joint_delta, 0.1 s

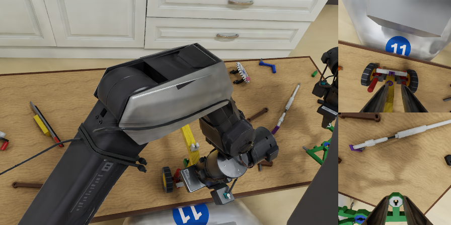R joints -14 116 -65 29 -6 -42, 283 -431 381, -21 -14 -97, 49 -87 2, 25. L joints -69 129 -73 24 35 98, 173 4 398, 26 6 -96, -24 97 0, 25. Camera -39 181 992, 54 -20 -81, -19 -97 12

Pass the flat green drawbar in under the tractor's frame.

R545491472530514629475 L482463470581515383500
